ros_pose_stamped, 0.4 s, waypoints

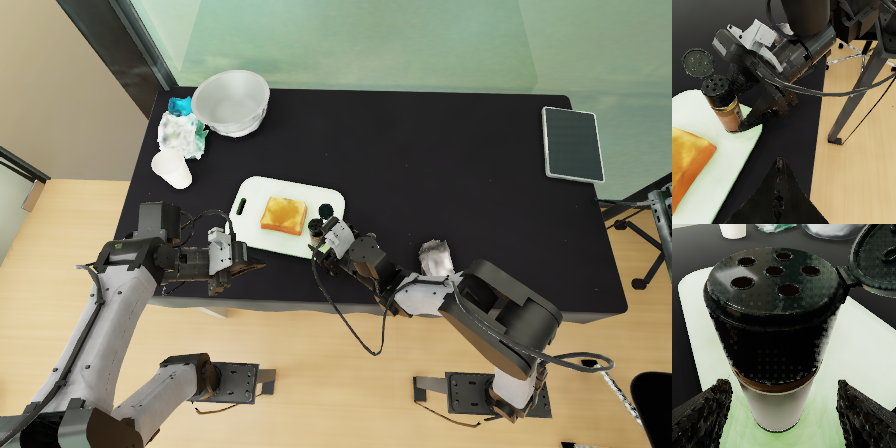R 322 79 45, 60 70 -39, 76 -65 1, 67. L 217 190 169, 18 -84 -51, -98 -21 -1, 0. Camera 38 27 805, 39 2 -92, 4 -100 -1
right_pose: {position: {x: 0.3222, y: 0.0789, z: 0.0451}, orientation: {x: -0.756, y: -0.353, z: -0.501, w: 0.228}}
right_gripper: {position: 0.0672}
left_pose: {position: {x: 0.2174, y: 0.1896, z: 0.1694}, orientation: {x: 0.672, y: -0.548, z: 0.388, w: 0.311}}
left_gripper: {position: 0.0000}

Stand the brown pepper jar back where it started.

right_pose: {position: {x: 0.3268, y: 0.0878, z: 0.0794}, orientation: {x: -0.727, y: -0.343, z: -0.538, w: 0.253}}
right_gripper: {position: 0.0681}
left_pose: {position: {x: 0.2175, y: 0.1890, z: 0.1698}, orientation: {x: 0.673, y: -0.546, z: 0.387, w: 0.315}}
